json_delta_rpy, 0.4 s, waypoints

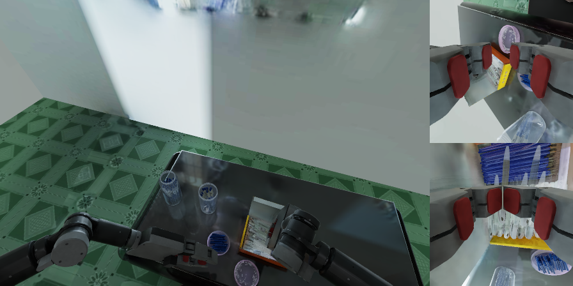R 374 -237 45, 24 -5 -97, -86 46 -24, 4. L 251 12 158, -3 -77 -64, 2 64 -77, 35. Base. Camera 81 0 927, 67 0 -74, 1 -100 1

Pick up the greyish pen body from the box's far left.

{"right": {"position": {"x": -8.3, "y": -9.5, "z": 1.4}, "rotation": {"roll": -0.1, "pitch": 2.4, "yaw": -0.1}, "grip": 0.20}, "left": {"position": {"x": 0.0, "y": -0.1, "z": 0.1}, "rotation": {"roll": 0.0, "pitch": 0.1, "yaw": 0.0}, "grip": 0.32}, "base": {"forward": 0.0, "left": 0.1, "turn_left": 0.0}}
